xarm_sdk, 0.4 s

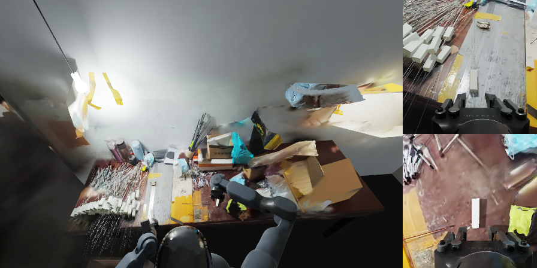R 489 -163 56, 8 -3 -100, -34 -94 0, 37. L 396 269 57, 65 16 -74, 25 -97 0, 36. Camera -71 -49 1284, 70 -3 -71, -7 -100 -3
right.set_servo_cartesian([488.6, -163.0, 56.3, -179.9, -4.9, -19.8])
right.set_gripper_position(302)
left.set_servo_cartesian([395.6, 269.0, 57.2, 179.7, -41.9, 14.4])
left.set_gripper_position(298)

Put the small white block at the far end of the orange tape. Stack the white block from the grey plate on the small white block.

right.set_servo_cartesian([491.7, -164.0, 52.3, -179.8, -4.9, -20.0])
right.set_gripper_position(293)
left.set_servo_cartesian([401.8, 271.0, 53.6, 180.1, -42.0, 14.0])
left.set_gripper_position(293)
